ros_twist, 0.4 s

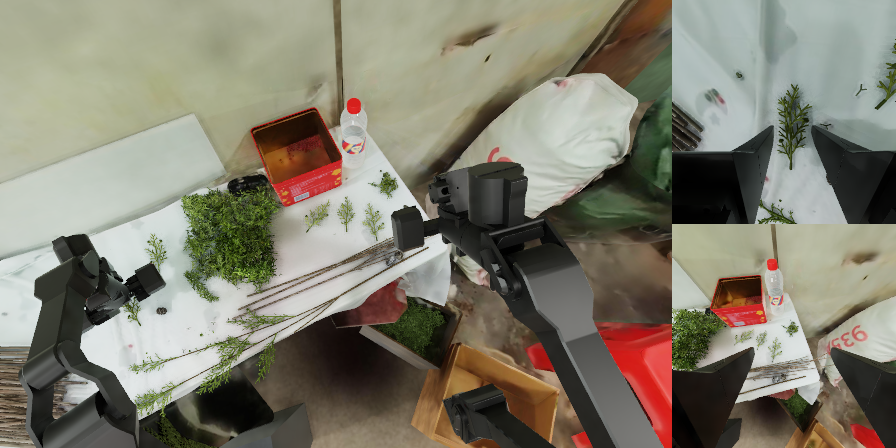R 354 -235 276, 74 -3 -67, -3 -100 1, 86. L 418 422 19, 6 22 -97, 37 -91 -18, 43. Camera 149 -3 769, 40 -11 -91, -28 -96 0

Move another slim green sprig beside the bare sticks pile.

right_twist: {linear: {x: 0.000, y: 0.000, z: 0.000}, angular: {x: 0.00, y: 0.00, z: 0.00}}
right_gripper: {position: 0.086}
left_twist: {linear: {x: -0.001, y: 0.000, z: 0.035}, angular: {x: 0.00, y: 0.00, z: 0.00}}
left_gripper: {position: 0.043}
